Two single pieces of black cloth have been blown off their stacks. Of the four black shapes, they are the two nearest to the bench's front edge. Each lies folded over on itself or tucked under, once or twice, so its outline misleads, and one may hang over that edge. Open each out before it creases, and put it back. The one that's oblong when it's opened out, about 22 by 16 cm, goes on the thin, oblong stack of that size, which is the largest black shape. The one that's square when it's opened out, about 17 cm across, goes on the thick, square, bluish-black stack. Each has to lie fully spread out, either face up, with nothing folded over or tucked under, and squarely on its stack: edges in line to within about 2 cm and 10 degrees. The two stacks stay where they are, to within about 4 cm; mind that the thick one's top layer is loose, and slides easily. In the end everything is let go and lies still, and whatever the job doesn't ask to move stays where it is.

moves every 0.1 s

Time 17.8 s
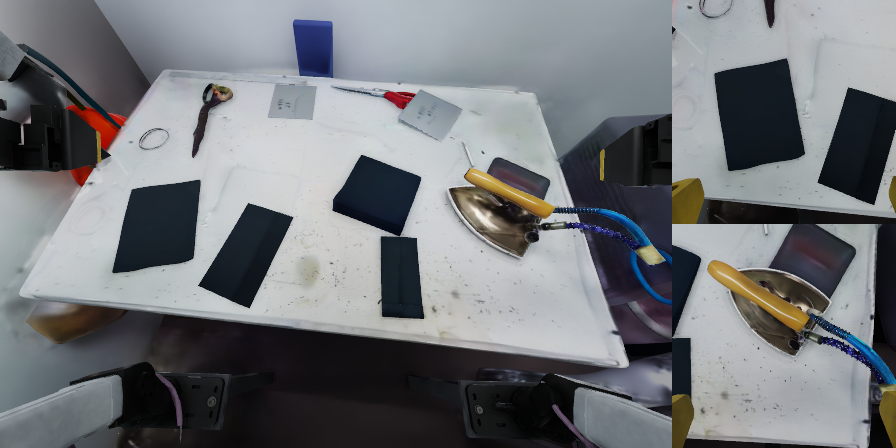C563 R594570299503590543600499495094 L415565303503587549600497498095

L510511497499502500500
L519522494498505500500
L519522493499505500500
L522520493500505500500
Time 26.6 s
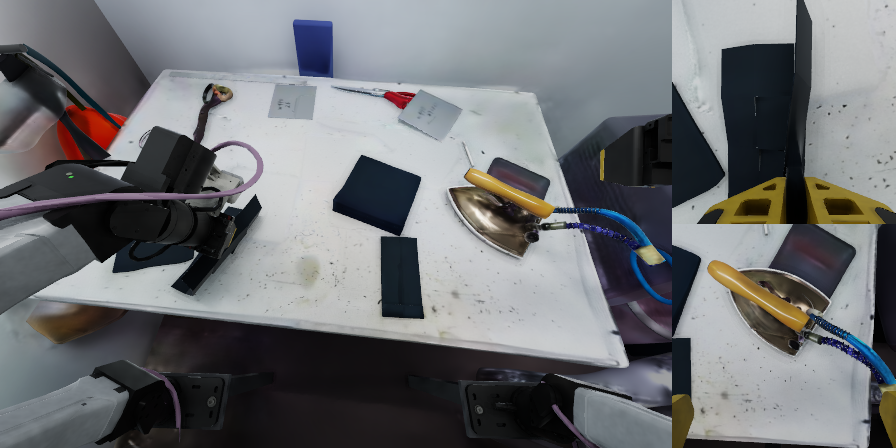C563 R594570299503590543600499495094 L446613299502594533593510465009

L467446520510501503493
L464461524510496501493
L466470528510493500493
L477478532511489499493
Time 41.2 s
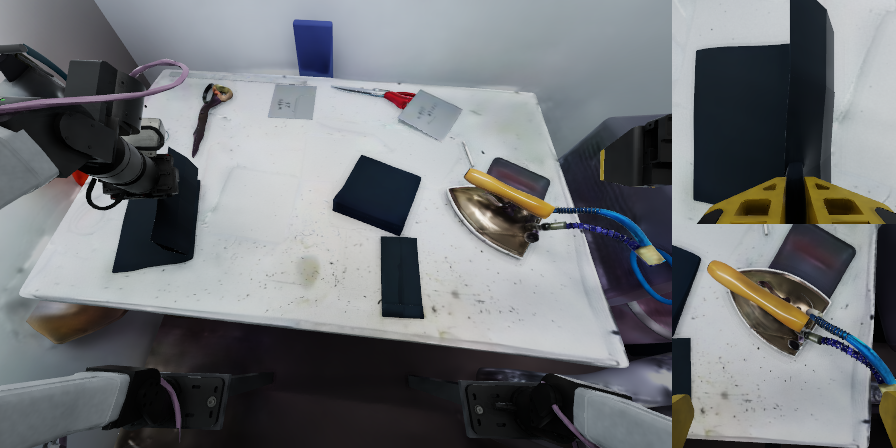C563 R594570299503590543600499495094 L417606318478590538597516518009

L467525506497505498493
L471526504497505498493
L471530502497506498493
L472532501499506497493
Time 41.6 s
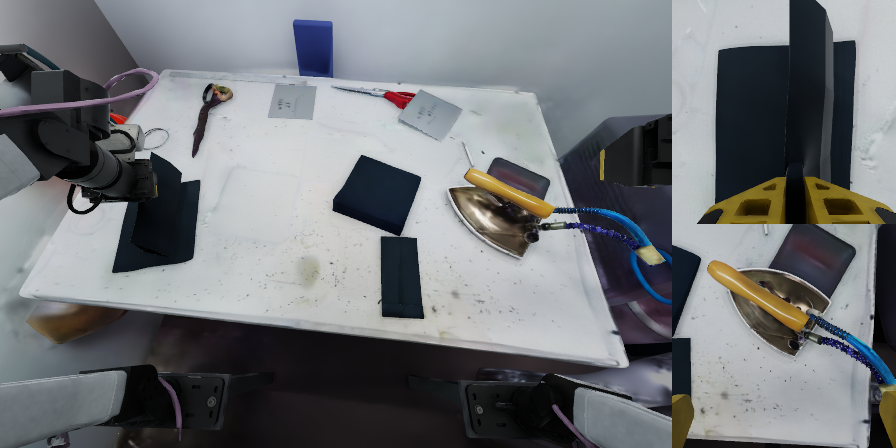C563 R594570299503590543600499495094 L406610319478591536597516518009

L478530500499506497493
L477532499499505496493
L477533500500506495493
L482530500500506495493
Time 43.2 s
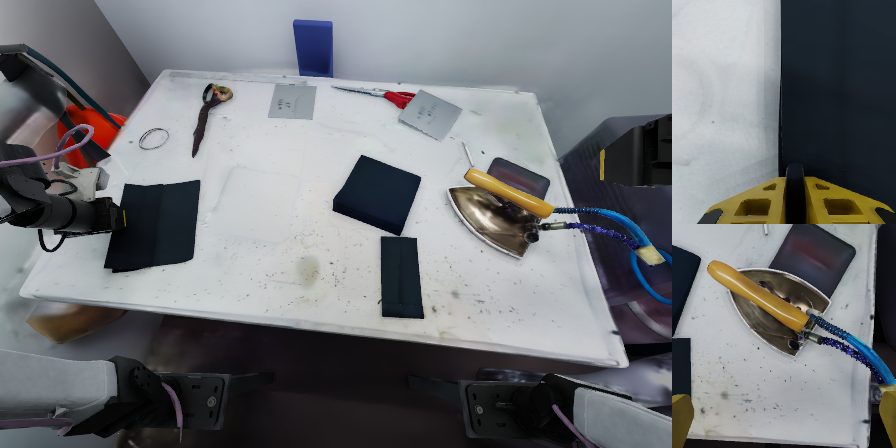C563 R594570299503590543600499495094 L379633314491592537598502518009

L497516499501504495493
L498516500501504495493
L497516500502504495493
L498514501502504496493
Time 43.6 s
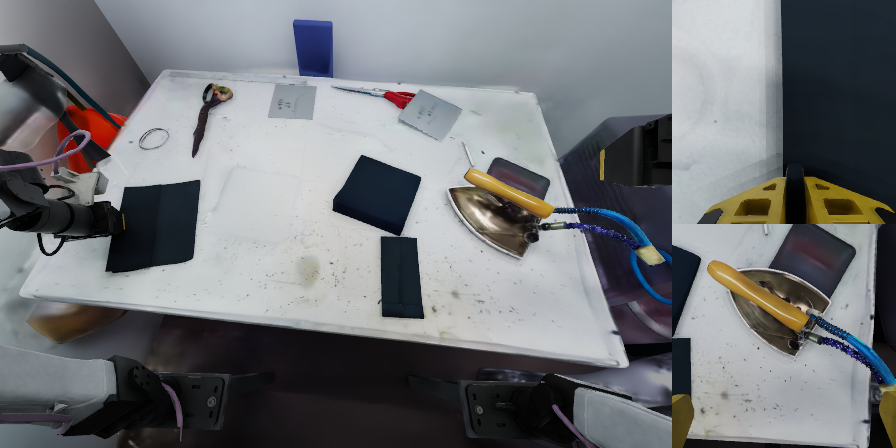C563 R594570299503590543600499495094 L377636314493593537599500517009

L500510501502503496493
L502509502502503496493
L503509501501503496493
L503509501501503497493
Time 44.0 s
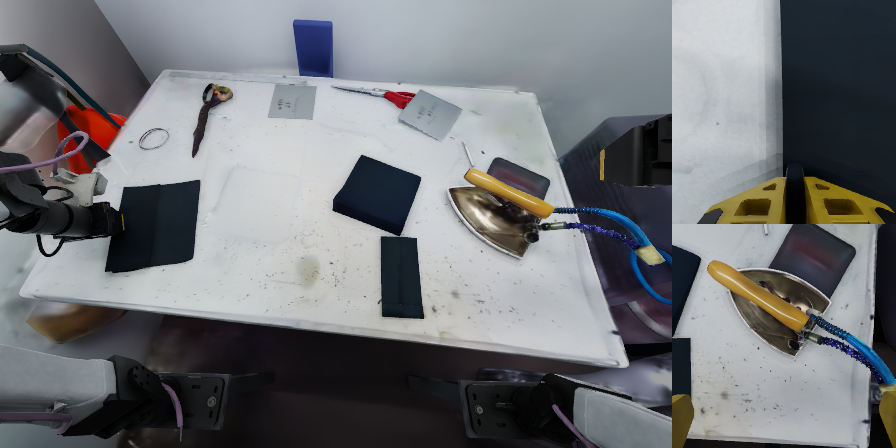C563 R594570299503590543600499495094 L377636314494593537599500517009

L503508501501503497493
L502507501501502497493
L502505500
L502503499
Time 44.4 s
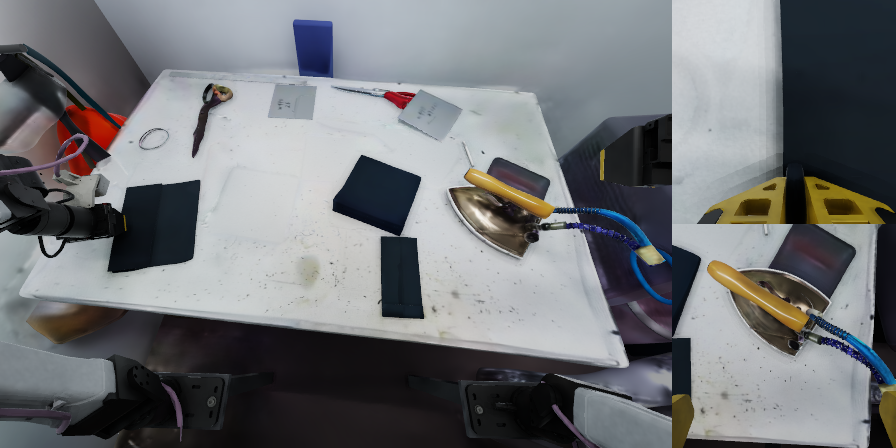C563 R594570299503590543600499495094 L377637314497592539599497515009

L502502499
L502502498
L502502498
L501502498
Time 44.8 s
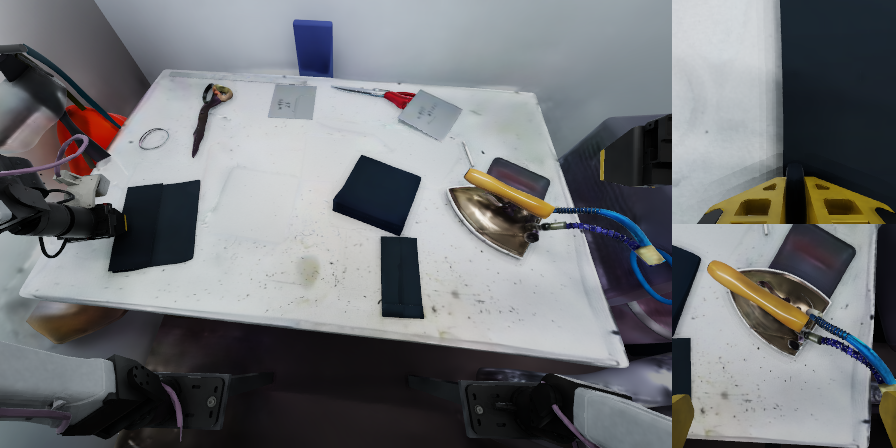C563 R594570299503590543600499495094 L377638314497592539599497514009

L501501498
hold
hold
hold
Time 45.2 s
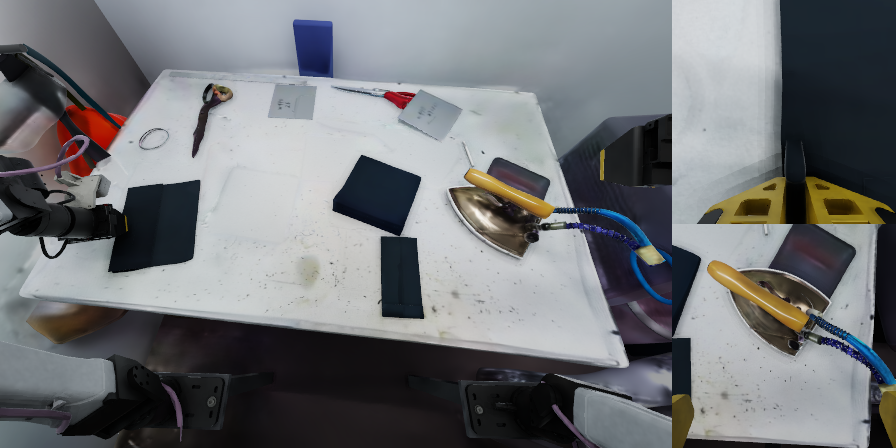C563 R594570299503590543600499495094 L377638314498592539599496514009

hold
hold
L500500499500500500517
L500500500500500500517
L500500500500500500513
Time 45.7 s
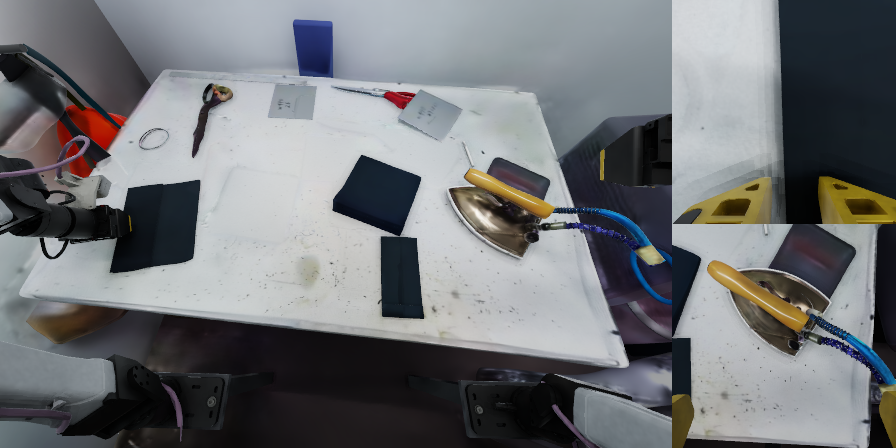C563 R594570299503590543600499495094 L377638314498592539599496514024

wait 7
L500497500
L500496500
L499496500
L500496500
L499496501500500501477
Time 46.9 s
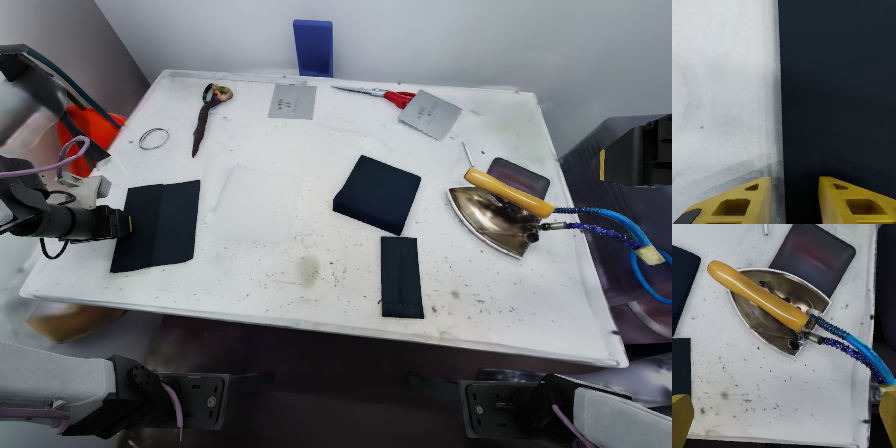C563 R594570299503590543600499495094 L378638314498592538599496514017

L499495501500500501477
L499495501500500501492
L499496501500500501493
L499496501500500501493
L499495501501500501493
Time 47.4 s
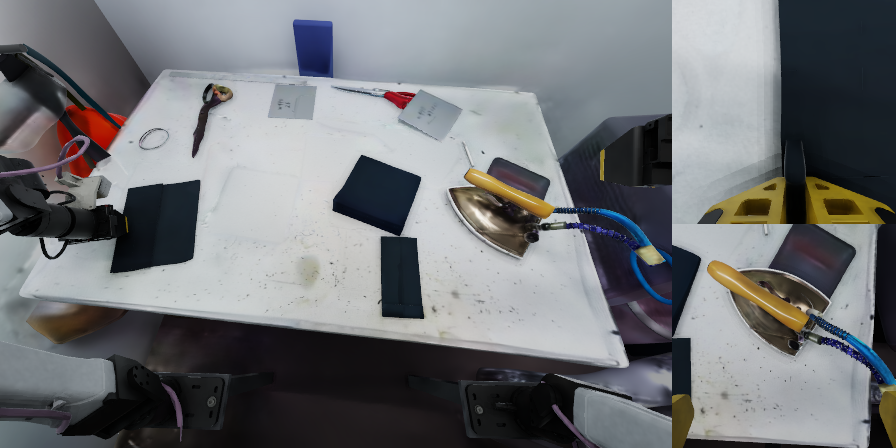C563 R594570299503590543600499495094 L378638314498592538599496514008

L498496501
L498496501
L499497502
L499498502
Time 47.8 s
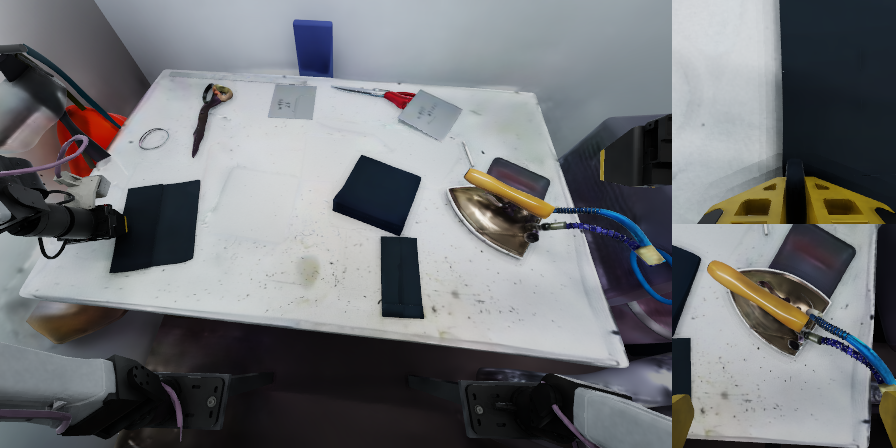C563 R594570299503590543600499495094 L378638313498592538599496514009

L499498502
L499499501
L499499501
hold
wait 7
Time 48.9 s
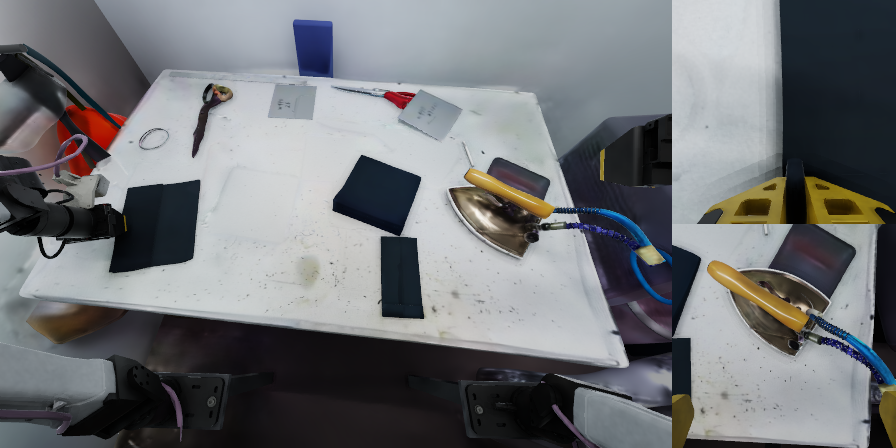C563 R594570299503590543600499495094 L377637314497592539599497514009

hold
L501493500
L503485500
L508480501
L512478500
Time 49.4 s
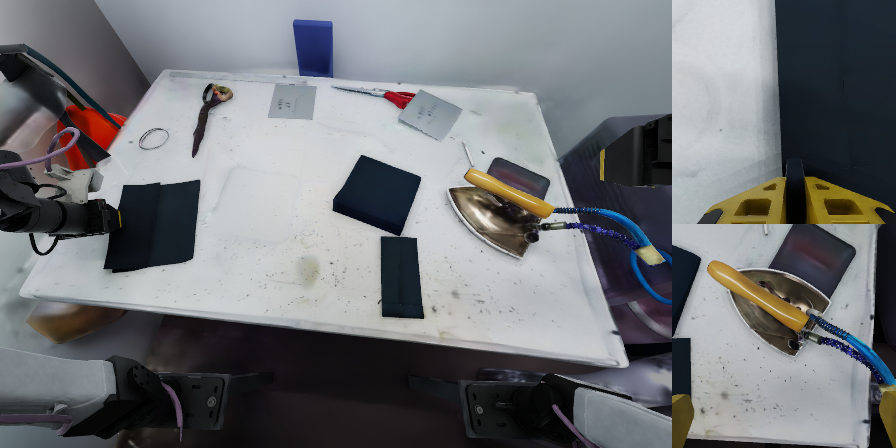C563 R594570299503590543600499495094 L377632315496591541599498514009

L513488498497500498493
L510497496496499497493
L506503495496498497493
L504505494496498497493
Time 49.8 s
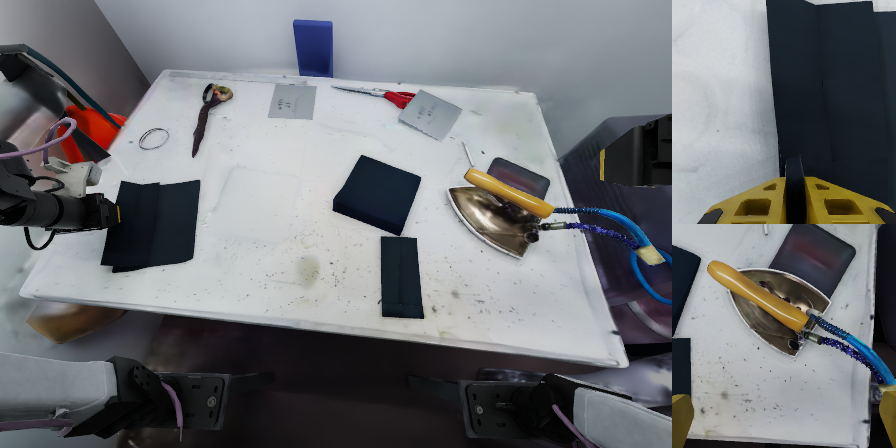C563 R594570299503590543600499495094 L379629315496591541599498513009

L504504496497499498493
L504504497498499498493
L503504498
L502503498
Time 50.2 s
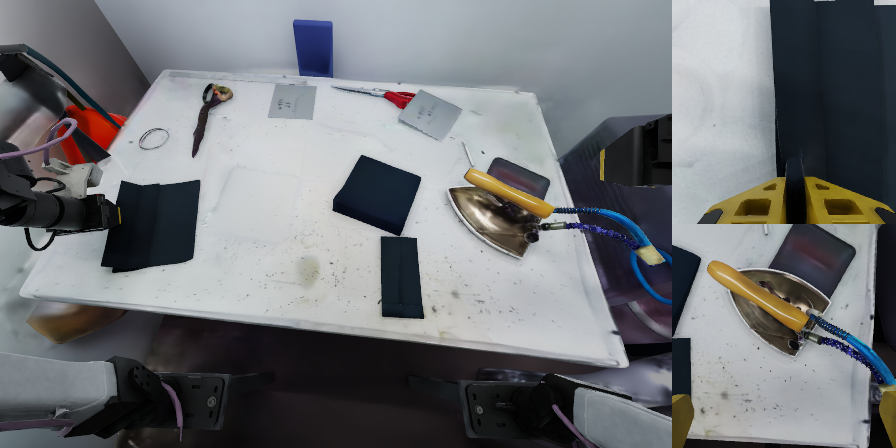C563 R594570299503590543600499495094 L379629315497592539599498514009

L502503499
L502503499
L501502499
L501502499
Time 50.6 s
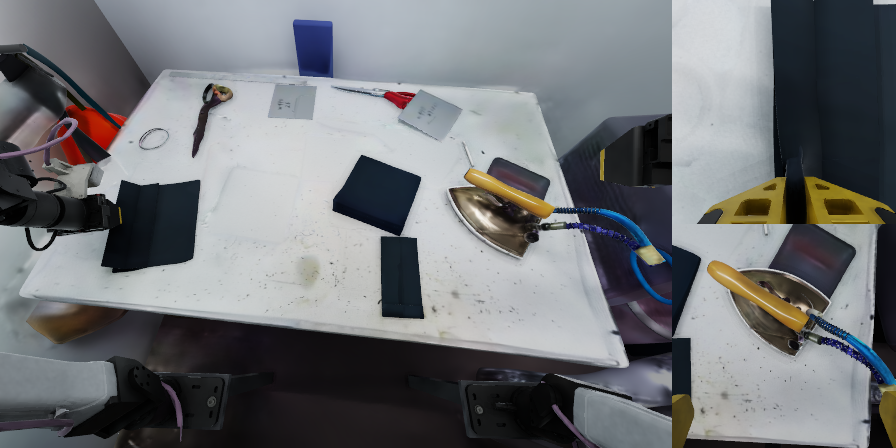C563 R594570299503590543600499495094 L380630315497592539599497515009

L500502499
L500502499
L500502499
L500502499
L501502499
L500502499
L500502499
L500502499
L497507499
L495511498
L494514499
L493513499
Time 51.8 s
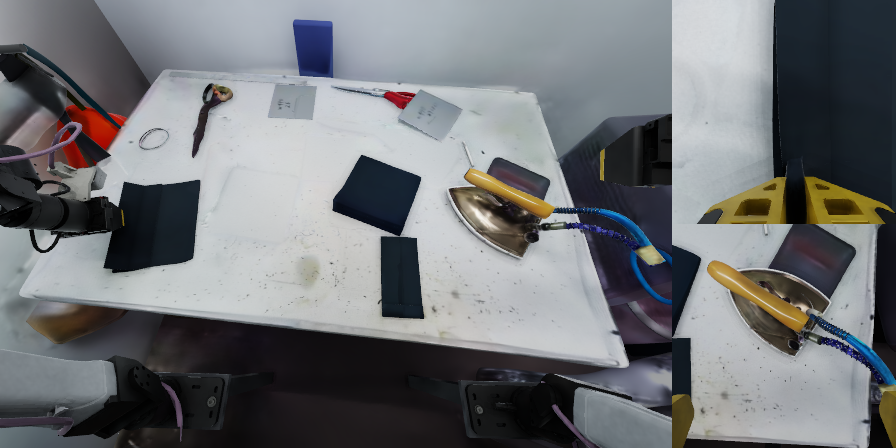C563 R594570299503590543600499495094 L380632314498593538599497515009

L493509500
L494507501
L495508501
L495510501
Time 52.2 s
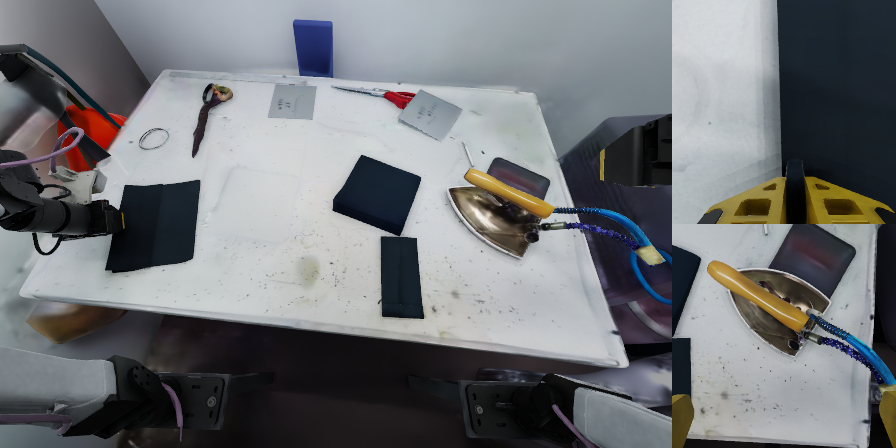C563 R594570299503590543600499495094 L378635314497593538599497515009

L495510501
L496506501
L497503501
L498501502501501500514
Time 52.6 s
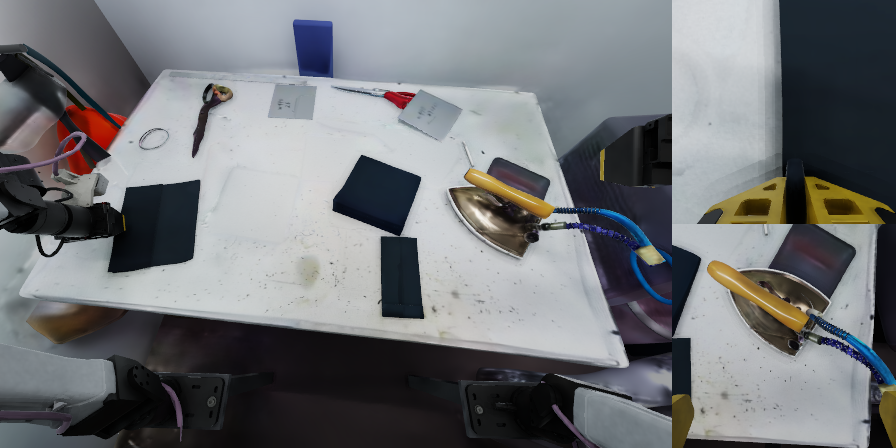C563 R594570299503590543600499495094 L377636314497593538599497515009

L499501501501501500513
L499501501501501500510
L499501501
hold
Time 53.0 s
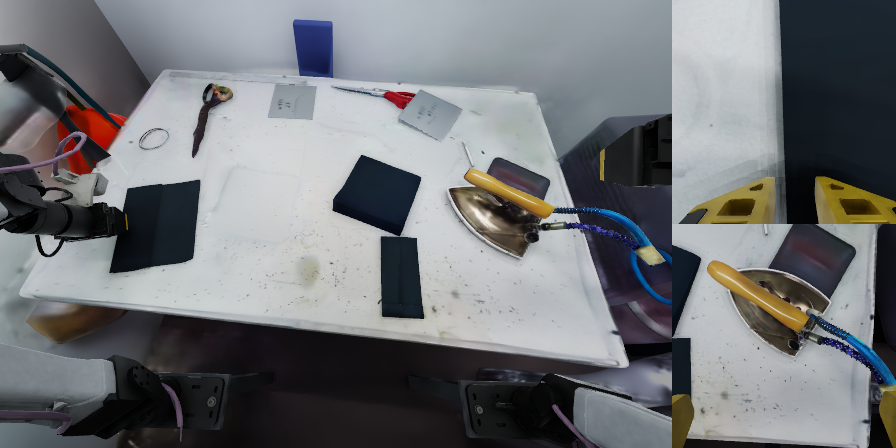C563 R594570299503590543600499495094 L377636314497592538599497515020

hold
L500501500501501499480
L500501500500501499480
L501501500500500500494
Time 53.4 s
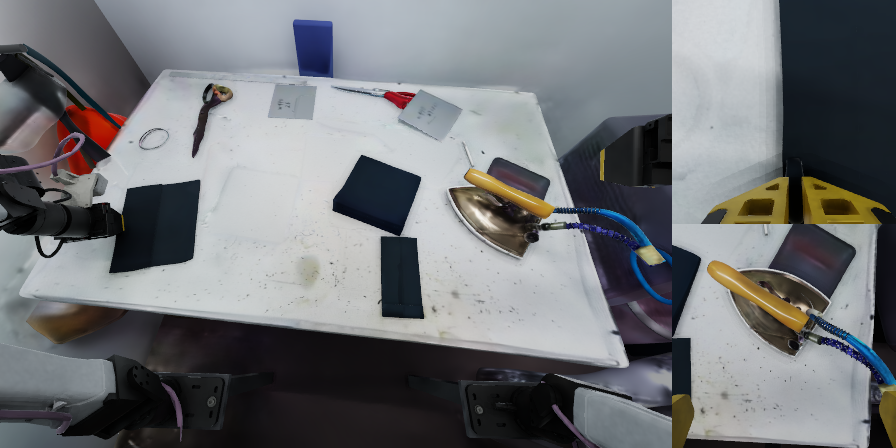C563 R594570299503590543600499495094 L377637314497592539599497514006

L501501500500500500495
L501500500500500500495
L500499501500500500495
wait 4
L500499501500500500514
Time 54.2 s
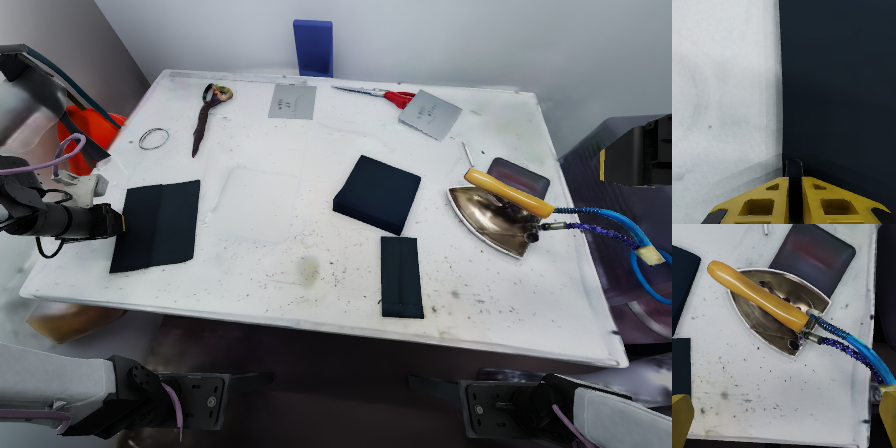C563 R594570299503590543600499495094 L377637314498592539599497514007

L500499500500500500513
L500499500500500500511
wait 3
L500499497
L501499494
L501499495
L501499495
L501499495
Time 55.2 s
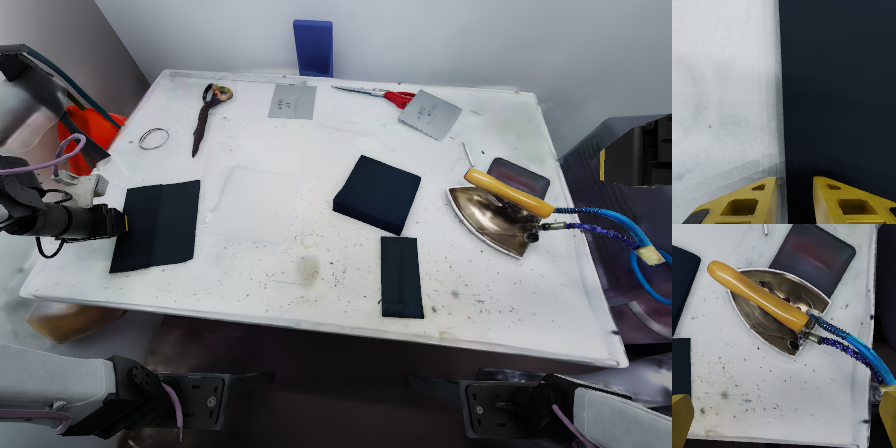C563 R594570299503590543600499495094 L377637314498592539599497514018

L501499495500500500482
L501499495500500500482
L501498496500500500493
L500497498501500501493
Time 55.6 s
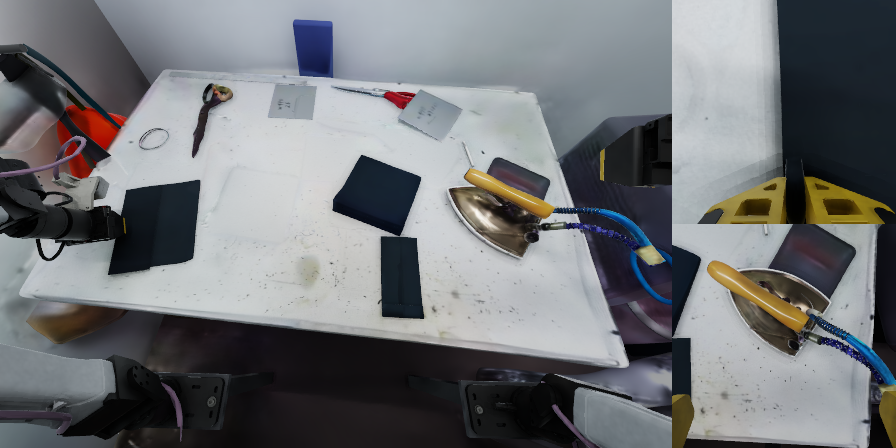C563 R594570299503590543600499495094 L377637313498593538599496514008

L500497500501500501493
hold
hold
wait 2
L499500501500500500527
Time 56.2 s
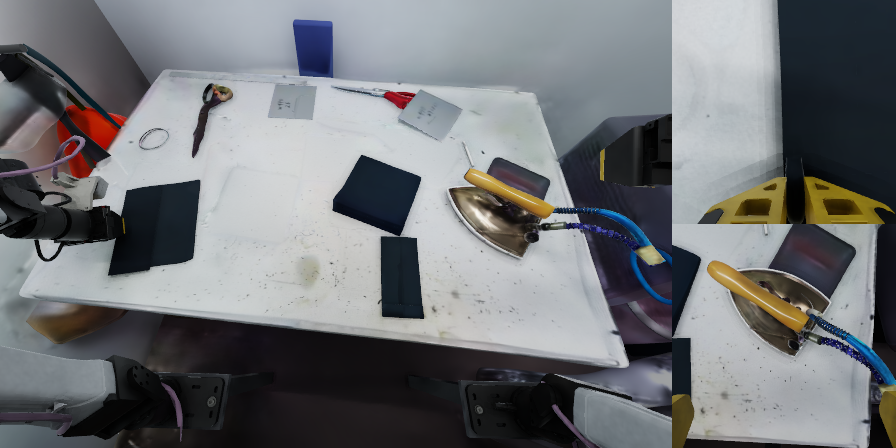C563 R594570299503590543600499495094 L377637312498592538599497514011

L499500501500500500527
L499500501500500500520
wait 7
L499498501
L500497501
L499497501
L500497500
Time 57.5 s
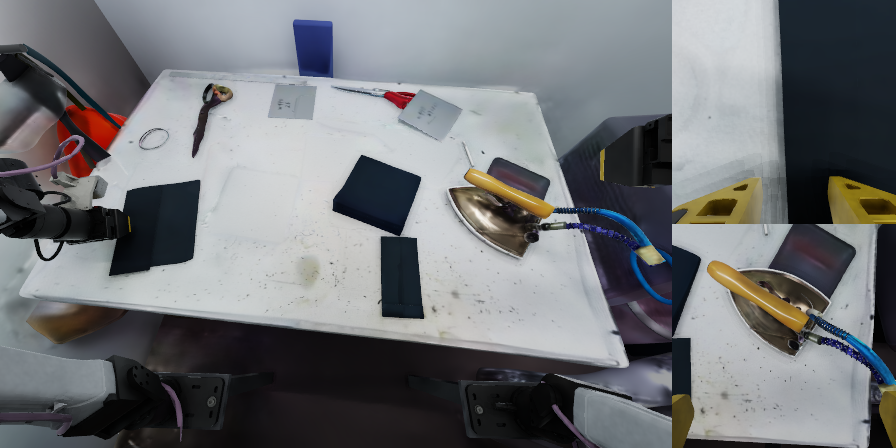C563 R594570299503590543600499495094 L377636312497592539599497514033

L500498500500500500467
L500498500500500500467
L500498500500500500487
L500498500500500500494
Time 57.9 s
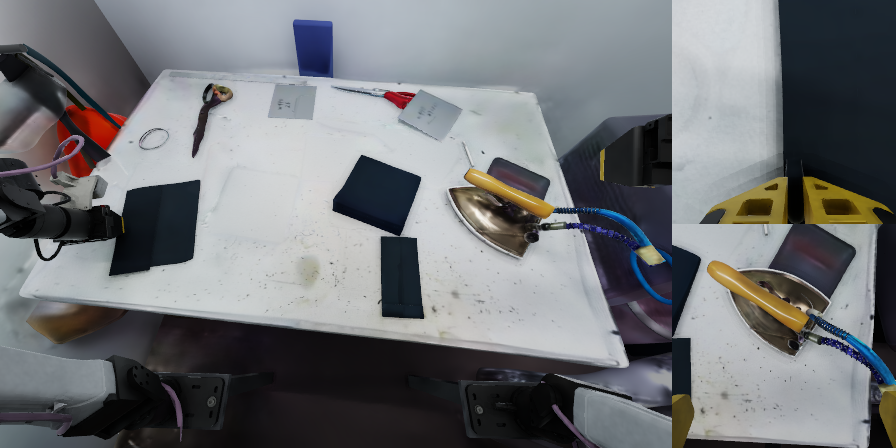C563 R594570299503590543600499495094 L377636312497592539599497514007

L500498500500500500494
L500498500500500500494
hold
hold
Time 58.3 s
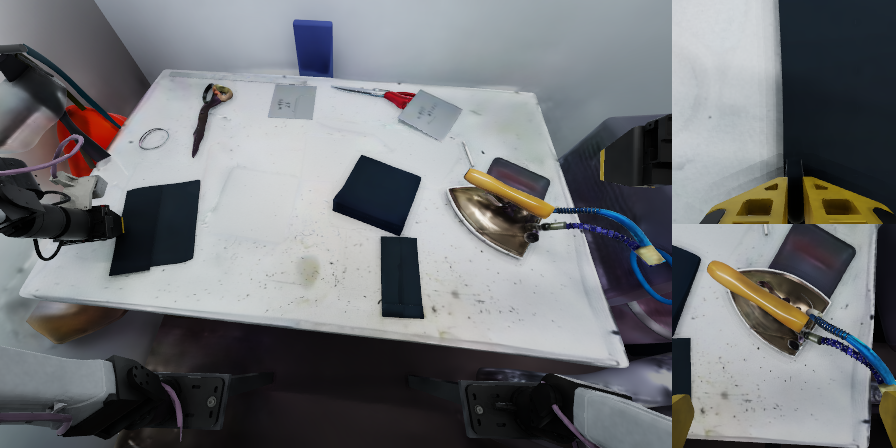C563 R594570299503590543600499495094 L377636312498592538599497514007

hold
hold
L500499500500500500524
L500499500500500500524
L500499500500500500518
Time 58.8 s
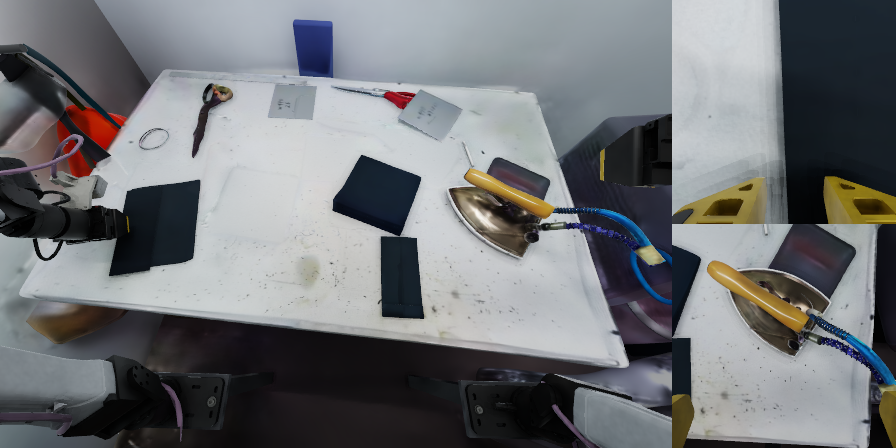C563 R594570299503590543600499495094 L377636312498592538599497514029

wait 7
L500498500
L500497500
L500497500
hold
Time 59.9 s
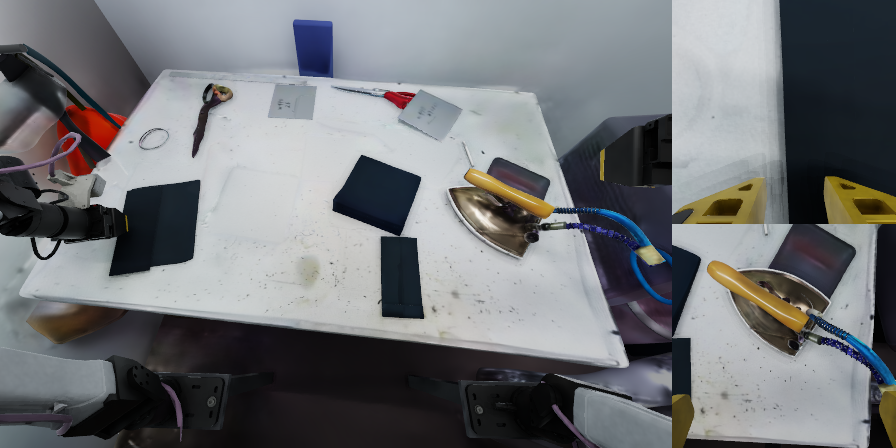C563 R594570299503590543600499495094 L377635312498592538599497514029

L500500500500500500471
L500501500500500500471
L500501500500500500489
hold
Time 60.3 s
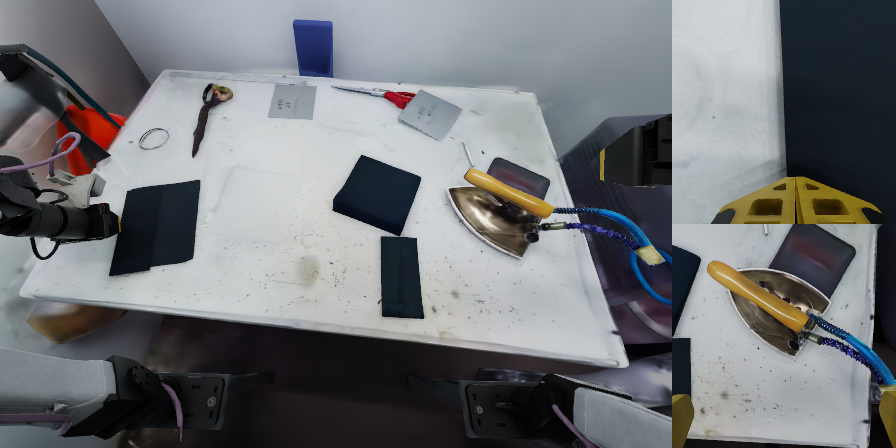C563 R594570299503590543600499495094 L377635312498592538599497514000

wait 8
L500501500500500500526
L500501500500500500526
L500501500500500500518
hold
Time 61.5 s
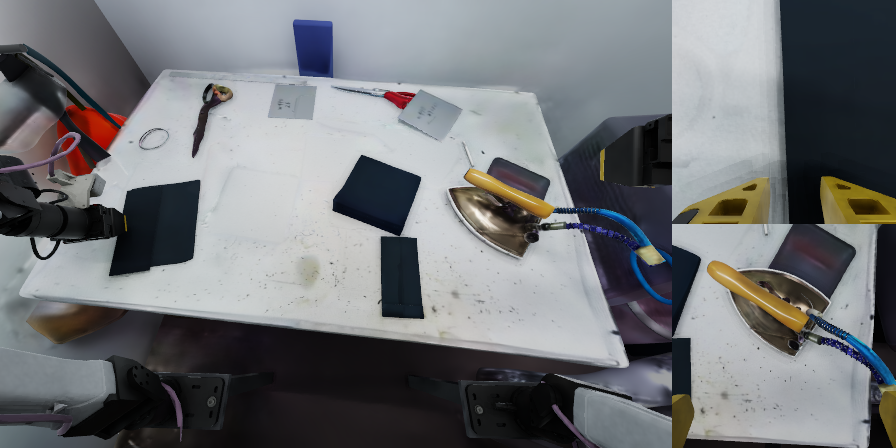C563 R594570299503590543600499495094 L377635313497592539599497514026

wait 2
L501502500
L501504499
L501504499
L501504499
L502505498499500499475
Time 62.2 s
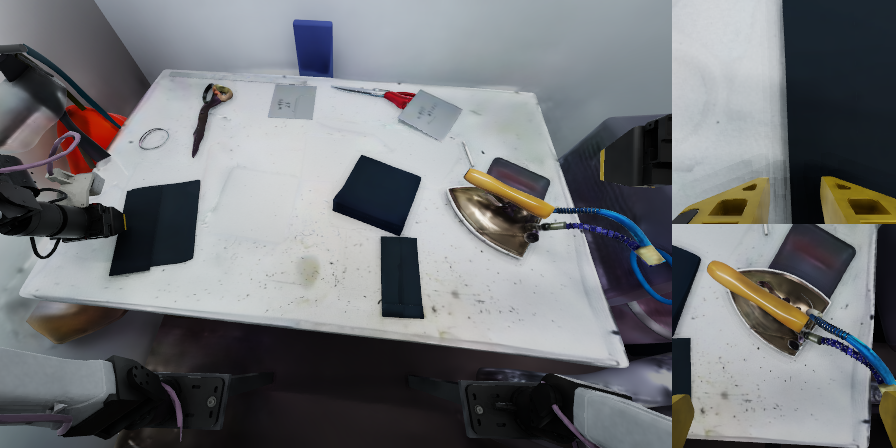C563 R594570299503590543600499495094 L377635313497592539599497514018

L502505497499500499475
L502505497499500499490
L502505497
L503505497
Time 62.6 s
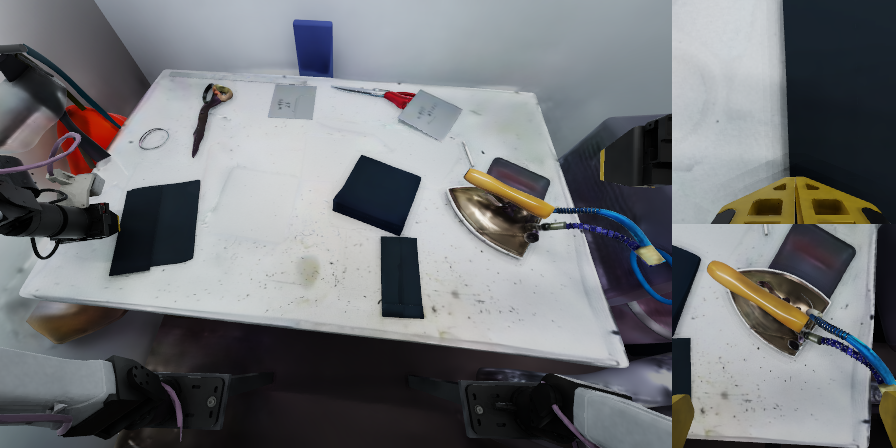C563 R594570299503590543600499495094 L377635313497592539599497514000

L502504498
L501503499
hold
hold
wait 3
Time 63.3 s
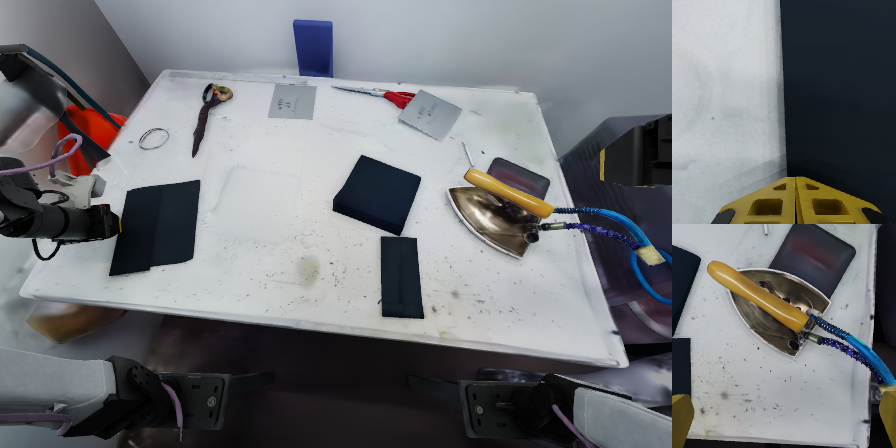C563 R594570299503590543600499495094 L377636313497592539599497514000

hold
hold
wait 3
L500499500500500500526
L500499500500500500526
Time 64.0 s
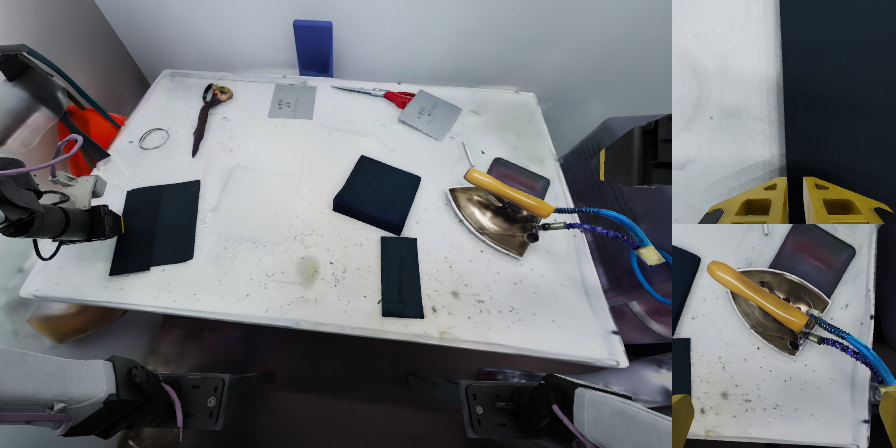C563 R594570299503590543600499495094 L377636312498592539599497514017

L500499500500500500518
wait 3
L500501500
L500502500
L500502500
L500502500
